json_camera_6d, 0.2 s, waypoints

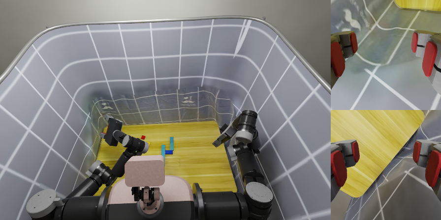R 354 177 1085, 2 37 93, 72 -65 24, 104. L -415 104 1162, -55 -12 82, -27 96 -5, 106. Camera 1226, -2 -64 -77
{"right": {"position": [0.354, 0.177, 1.085], "rotation": [-0.690, -0.665, 0.287, 0.724, -0.646, 0.242], "gripper": 0.104}, "left": {"position": [-0.415, 0.104, 1.162], "rotation": [0.786, 0.253, 0.564, -0.273, 0.961, -0.049], "gripper": 0.106}}

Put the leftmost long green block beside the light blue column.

{"right": {"position": [0.354, 0.177, 1.085], "rotation": [-0.690, -0.664, 0.286, 0.723, -0.647, 0.243], "gripper": 0.106}, "left": {"position": [-0.407, 0.109, 1.174], "rotation": [0.753, 0.275, 0.598, -0.304, 0.951, -0.054], "gripper": 0.106}}
